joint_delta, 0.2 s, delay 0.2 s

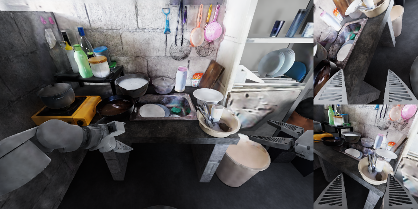R joints -94 -27 61 -135 26 -36 58, 407 -404 239, 81 38 -45, 49 -86 15, 119. L joints 72 61 -8 -154 -2 58 -39, 456 167 146, 61 -35 -71, -79 -36 -50, 117. Base. Camera 51 26 625, 81 -1 -58, -1 -100 0

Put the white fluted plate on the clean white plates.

B519499500
